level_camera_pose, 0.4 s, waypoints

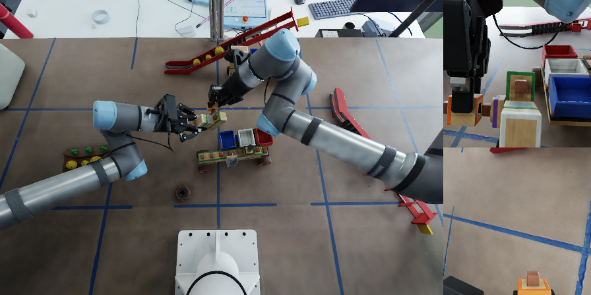R -21 588 363, -59 81 -5, 79 59 19, 32. L -63 611 294, 81 55 18, 17 7 -98, 32. Camera 699, 1 95 32, 100 -1 0
R495647341441581495579559519032 L484653324581555518517507402032

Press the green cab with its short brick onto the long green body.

R495647340442581495579558519000 L484653324581555518517507402000
